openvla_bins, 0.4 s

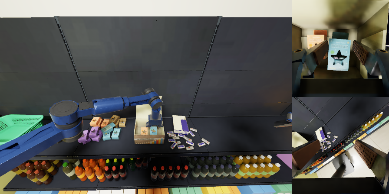R 508 125 353, 1 41 91, 79 56 -26, 75. L 61 234 753, 2 60 80, 100 -2 -2, 57. Base. Camera 668, 0 -85 -53

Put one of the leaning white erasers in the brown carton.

128 128 128 128 128 128 255 121 95 102 140 126 126 173 128 128 128
